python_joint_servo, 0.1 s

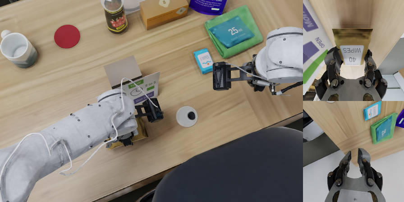R joints 65 -39 -76 -122 -6 -12 51, 351 -320 205, 16 -7 -98, 91 -37 17, 20. L joints -5 -78 33 -83 13 -18 -52, 375 58 44, -1 0 -100, -100 5 1, 69. Camera 180 49 1039, 25 -10 -96, -39 -92 0
right.servo_j([1.136, -0.686, -1.325, -2.138, -0.103, -0.204, 0.884])
right.gripper.move(0.020)
left.servo_j([-0.081, -1.358, 0.582, -1.447, 0.229, -0.315, -0.906])
left.gripper.move(0.069)

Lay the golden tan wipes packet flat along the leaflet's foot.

left.servo_j([-0.059, -1.423, 0.557, -1.398, 0.193, -0.270, -0.937])
left.gripper.move(0.058)
